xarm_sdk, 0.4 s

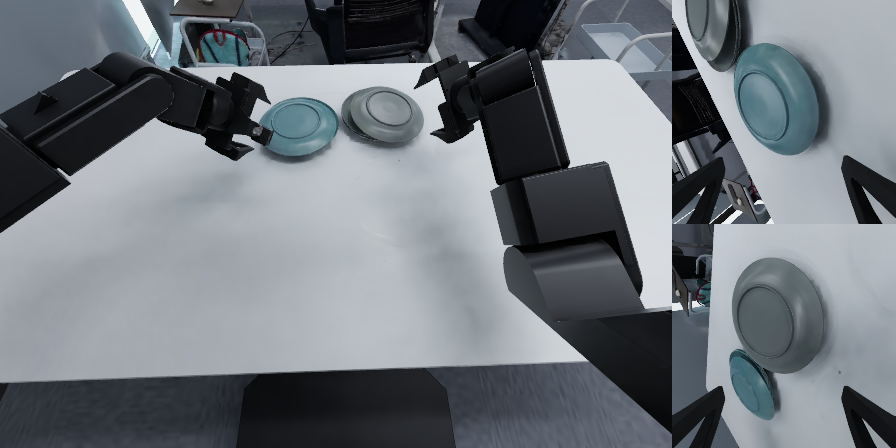R 713 -155 121, 55 38 -75, -61 -43 -66, 90. L 673 182 118, 54 -39 -75, -62 42 -67, 89. Base. Camera 219 27 518, 50 0 -86, 0 -100 0
right.set_servo_cartesian([712.8, -154.5, 121.1, -138.3, -0.1, -55.1])
right.set_gripper_position(766)
left.set_servo_cartesian([673.1, 181.5, 117.7, -138.3, -0.7, -125.1])
left.set_gripper_position(761)
base.move(0.0, 0.0, 0.0)

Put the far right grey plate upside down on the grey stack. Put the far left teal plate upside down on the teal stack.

right.set_servo_cartesian([712.8, -154.4, 121.5, -138.3, -0.1, -55.0])
right.set_gripper_position(763)
left.set_servo_cartesian([673.8, 181.1, 120.6, -138.0, -0.5, -125.2])
left.set_gripper_position(765)
